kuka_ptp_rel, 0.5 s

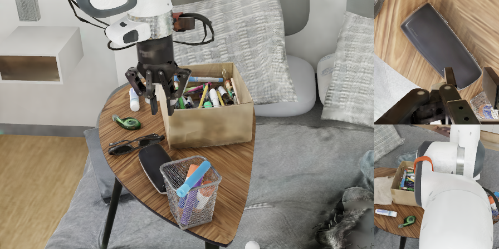R joints -7 15 13 -97 -7 113 117, 645 34 161, 8 -4 -100, 95 -31 9, 32. Camera 656 -1123 820, 3 86 -52, 100 -4 -1

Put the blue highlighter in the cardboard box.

PTP_REL {A1 -2.37, A2 4.24, A3 -1.96, A4 7.33, A5 0.08, A6 -3.95, A7 -1.00}
GRIP(32.4)
